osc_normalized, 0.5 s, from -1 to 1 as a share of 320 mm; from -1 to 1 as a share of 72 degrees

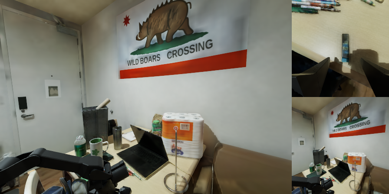R 497 -177 38, 42 24 -88, 46 -89 -3, 65. Camera 233 -622 558, 74 66 -10, 67 -75 -1

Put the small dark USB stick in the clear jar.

[0.017, 0.007, -0.058, 0.004, 0.002, 0.002, 0.04]
